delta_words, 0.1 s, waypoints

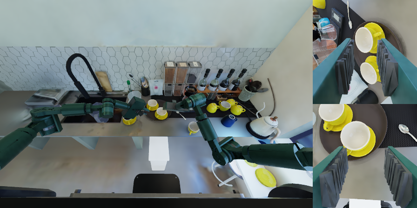R 106 621 495, -14 82 55, 99 17 -1, 36. L -76 624 474, 62 71 32, -63 70 -34, 23. Base. Camera 856, 0 75 66, 100 0 0

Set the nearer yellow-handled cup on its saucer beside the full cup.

R left 1 down 1 away 1 tipaway 0 close 1 L right 0 ccw 1 close 1 B515501500
